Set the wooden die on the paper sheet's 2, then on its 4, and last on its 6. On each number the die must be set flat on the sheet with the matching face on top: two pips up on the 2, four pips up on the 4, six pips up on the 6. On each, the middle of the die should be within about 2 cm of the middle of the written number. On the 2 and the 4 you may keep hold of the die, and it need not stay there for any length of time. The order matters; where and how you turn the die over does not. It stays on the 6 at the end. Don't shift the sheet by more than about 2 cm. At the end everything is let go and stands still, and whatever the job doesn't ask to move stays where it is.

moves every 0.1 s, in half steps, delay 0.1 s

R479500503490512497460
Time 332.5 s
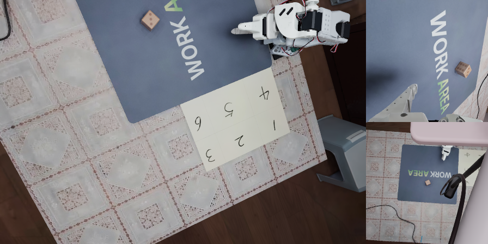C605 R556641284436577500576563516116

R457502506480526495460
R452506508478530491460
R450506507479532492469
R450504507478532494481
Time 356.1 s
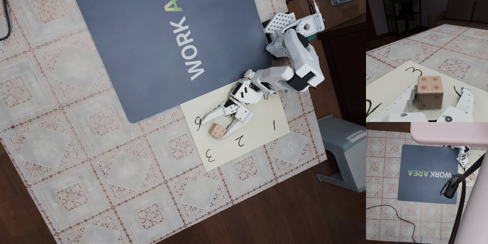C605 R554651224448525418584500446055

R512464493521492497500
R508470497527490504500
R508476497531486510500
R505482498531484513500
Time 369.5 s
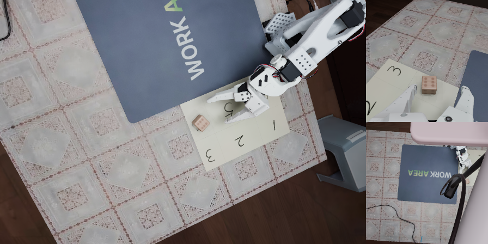C605 R549634237445556438574500433055

hold
hold
hold
hold
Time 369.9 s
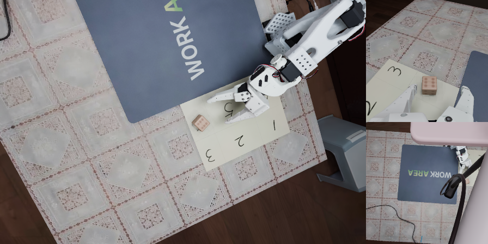C605 R550634237445556438574500433055

hold
hold
hold
hold
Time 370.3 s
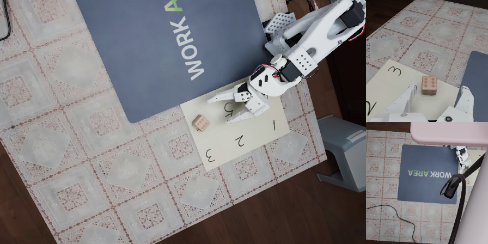C605 R550634237445556438574500433055

hold
hold
hold
hold
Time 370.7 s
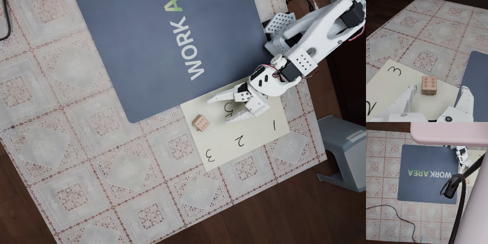C605 R550634237445556438574500433055

done
